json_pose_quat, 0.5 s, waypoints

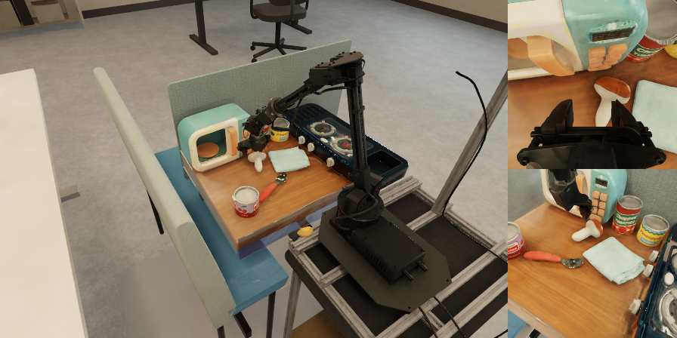R 360 75 79, 39 -4 -92, -8 -100 1, 44. Camera -306 438 664, 66 -37 -66, -49 -87 0
{"arm": {"position": [0.360, 0.075, 0.079], "rotation": [0.011, 0.979, -0.038, 0.202], "gripper": 0.044}}

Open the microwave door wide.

{"arm": {"position": [0.409, 0.102, 0.093], "rotation": [-0.007, 0.975, 0.020, 0.220]}}
